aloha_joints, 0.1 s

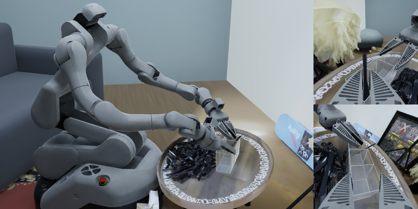R joints -18 -22 -37 -73 -4 -18 48, 643 42 98, 37 69 -62, 93 -29 23, 81. L joints 34 36 18 -62 -24 -5 -49, 653 184 114, 62 -70 -34, -75 -66 -3, 20. Base. Camera 839 -1507 889, -31 89 -34, 95 33 0
[0.586, 0.625, 0.310, -1.081, -0.410, -0.082, -0.856, 0.16, -0.314, -0.377, -0.644, -1.274, -0.063, -0.307, 0.846, 0.67, 0.000, 0.000, 0.000]

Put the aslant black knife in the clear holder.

[0.641, 0.678, 0.262, -1.196, -0.441, -0.022, -0.856, 0.17, -0.314, -0.377, -0.644, -1.274, -0.063, -0.307, 0.846, 0.64, 0.000, 0.000, -0.001]
